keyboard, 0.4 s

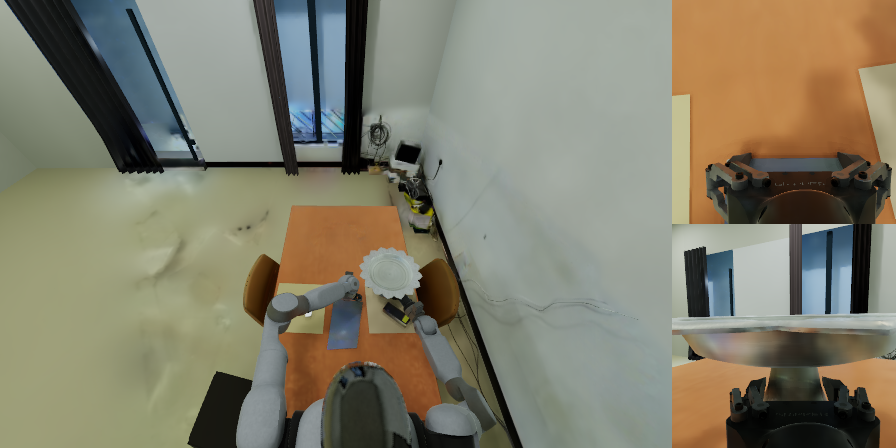R 266 1169 733, -43 4 90, 90 0 43, 67. L 53 1299 682, 4 96 28, 99 0 -14, 102. Camera 1300, -1 72 70, 100 1 0

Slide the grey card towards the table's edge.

R> x41 L> d3 s24 e3
